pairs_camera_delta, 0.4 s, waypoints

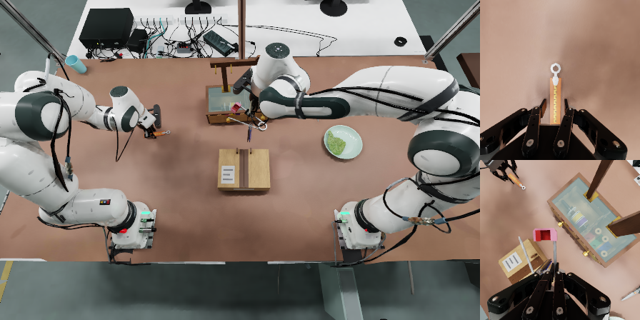R 54 -202 921, -15 31 94, 58 -74 34, 6. L -478 -145 1155, 1 36 93, 18 92 -36, 43. Camera 1027, -1 -37 -93

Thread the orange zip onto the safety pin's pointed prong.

R: position x=+0 y=+0 z=+0 rotation rx=+0.1 ry=+0.0 rz=+0.0 grip=-6 | L: position x=+1 y=-1 z=-7 rotation rx=-0.3 ry=+0.0 rz=+0.1 grip=-43
